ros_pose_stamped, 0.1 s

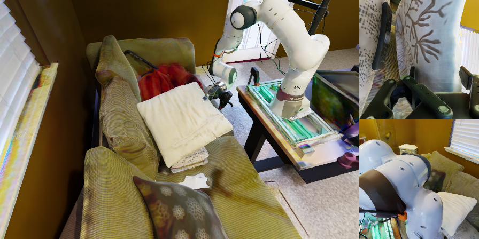R 391 -206 291, 82 57 1, -17 23 96, 72. Camera 756 655 1065, -18 -69 -70, -97 25 0
pose: {position: {x: 0.3912, y: -0.2056, z: 0.2906}, orientation: {x: 0.231, y: 0.664, z: 0.577, w: 0.415}}
gripper: {position: 0.0721}

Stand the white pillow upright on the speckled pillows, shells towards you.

pose: {position: {x: 0.3961, y: -0.1815, z: 0.3636}, orientation: {x: 0.296, y: 0.710, z: 0.519, w: 0.372}}
gripper: {position: 0.0326}
